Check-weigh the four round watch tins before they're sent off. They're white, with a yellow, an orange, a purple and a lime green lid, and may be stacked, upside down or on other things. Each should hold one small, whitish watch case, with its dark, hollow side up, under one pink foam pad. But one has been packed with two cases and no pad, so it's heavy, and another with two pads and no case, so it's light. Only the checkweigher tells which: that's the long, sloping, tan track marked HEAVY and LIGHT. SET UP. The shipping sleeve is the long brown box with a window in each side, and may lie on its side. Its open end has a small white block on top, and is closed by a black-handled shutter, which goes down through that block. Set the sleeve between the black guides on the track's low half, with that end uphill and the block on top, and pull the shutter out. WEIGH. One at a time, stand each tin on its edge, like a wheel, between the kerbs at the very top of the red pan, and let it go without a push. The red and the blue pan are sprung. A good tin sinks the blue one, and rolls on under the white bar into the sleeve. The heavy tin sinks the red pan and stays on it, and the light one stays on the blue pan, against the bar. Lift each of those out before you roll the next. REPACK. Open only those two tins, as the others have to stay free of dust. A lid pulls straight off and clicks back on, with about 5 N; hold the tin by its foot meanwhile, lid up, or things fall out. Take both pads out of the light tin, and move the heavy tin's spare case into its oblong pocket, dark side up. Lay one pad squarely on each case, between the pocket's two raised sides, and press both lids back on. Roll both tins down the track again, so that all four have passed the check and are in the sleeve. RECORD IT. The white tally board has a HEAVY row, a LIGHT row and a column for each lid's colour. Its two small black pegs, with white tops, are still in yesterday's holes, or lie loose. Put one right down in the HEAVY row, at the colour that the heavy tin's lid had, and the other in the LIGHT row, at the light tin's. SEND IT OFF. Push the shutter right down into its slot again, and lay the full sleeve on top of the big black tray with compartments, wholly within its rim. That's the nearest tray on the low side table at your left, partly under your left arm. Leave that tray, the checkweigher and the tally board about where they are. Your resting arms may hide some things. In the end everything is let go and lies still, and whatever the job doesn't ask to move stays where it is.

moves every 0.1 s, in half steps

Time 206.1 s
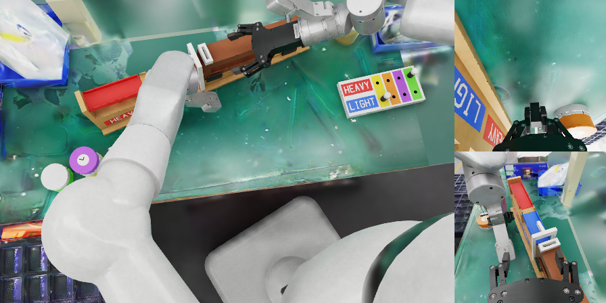C577 R497690342410542490489500599070e624633317 L444735310465593487537501407021e457632254

L501500498500500500514
hold
hold
hold
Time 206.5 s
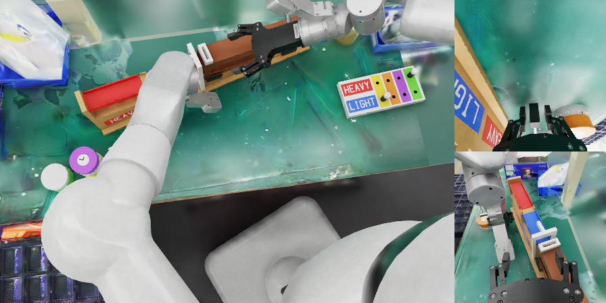C577 R497690342410542490489500599070e624633317 L444736310465593487537500407029e457632254

hold
L499490502
L500480500
L499462502
L500452500
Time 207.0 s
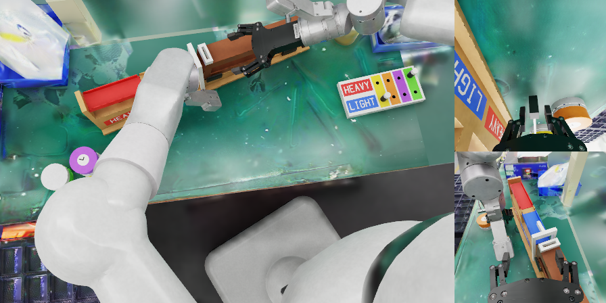C577 R497690342410542490489500599070e624633317 L444731310465593487536501407029e456629252

L498448489504486493500
L496450476508470488500
L492460461508464488540
L496472452508466488540
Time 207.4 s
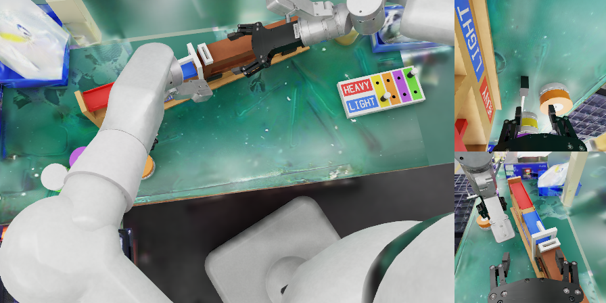C577 R497690342410542490489500599070e624633317 L443722304474595485555502416051e449623246

L496486469504480493529
L496492473504482493510
L499494468505480492500
L494494465507478493500e472486463
